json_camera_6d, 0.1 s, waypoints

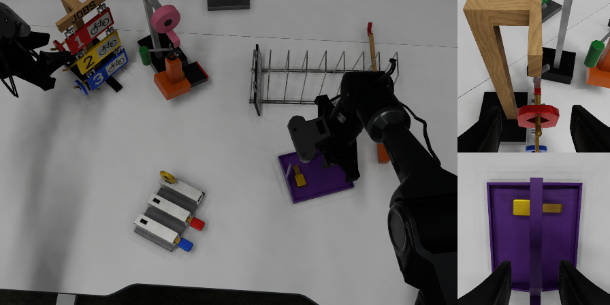R 179 3 935, -10 42 90, -26 -88 39, 35. L -315 -187 895, 55 -34 76, 74 63 -25, 51. Camera 954, 0 -40 -92
{"right": {"position": [0.179, 0.003, 0.935], "rotation": [-0.959, 0.198, -0.204, -0.265, -0.884, 0.386], "gripper": 0.035}, "left": {"position": [-0.315, -0.187, 0.895], "rotation": [0.390, -0.700, -0.598, 0.737, 0.627, -0.253], "gripper": 0.051}}

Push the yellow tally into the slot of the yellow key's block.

{"right": {"position": [0.179, 0.002, 0.932], "rotation": [-0.959, 0.198, -0.204, -0.265, -0.882, 0.390], "gripper": 0.036}, "left": {"position": [-0.339, -0.170, 0.864], "rotation": [0.382, -0.697, -0.606, 0.734, 0.628, -0.259], "gripper": 0.056}}
